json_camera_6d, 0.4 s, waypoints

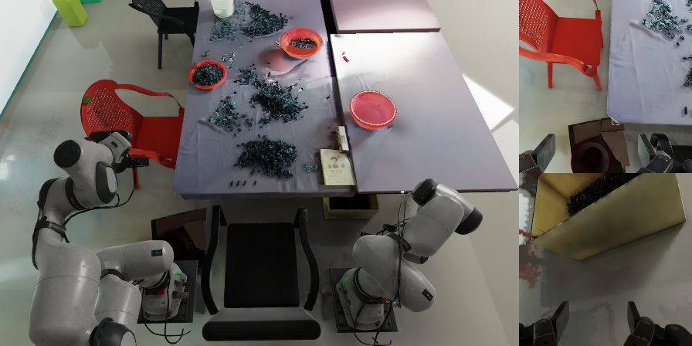R 597 352 1600, -41 -8 91, 84 36 41, 66. L -458 -30 1041, 2 4 100, 100 -6 -2, 89. Camera 1756, -1 -48 -88
{"right": {"position": [0.597, 0.352, 1.600], "rotation": [0.360, -0.929, 0.084, 0.836, 0.361, 0.413], "gripper": 0.066}, "left": {"position": [-0.458, -0.030, 1.041], "rotation": [-0.056, -0.998, 0.043, 0.998, -0.057, -0.022], "gripper": 0.089}}

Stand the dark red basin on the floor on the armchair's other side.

{"right": {"position": [0.596, 0.358, 1.598], "rotation": [0.353, -0.930, 0.104, 0.834, 0.363, 0.415], "gripper": 0.066}, "left": {"position": [-0.458, -0.030, 1.041], "rotation": [-0.056, -0.998, 0.043, 0.998, -0.057, -0.022], "gripper": 0.089}}
